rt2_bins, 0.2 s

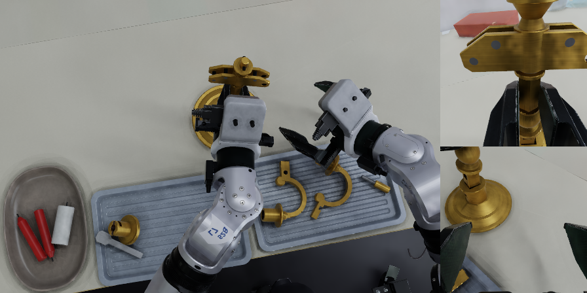R 344 -110 82, 65 57 -51, 65 -76 -2, 82. L 382 -16 120, 95 -19 -26, -23 -96 -13, 15. Camera 142 50 822, 22 -4 -97, -19 -98 0

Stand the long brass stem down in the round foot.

0 128 128 128 128 128 128 0 129 127 127 126 126 129 255
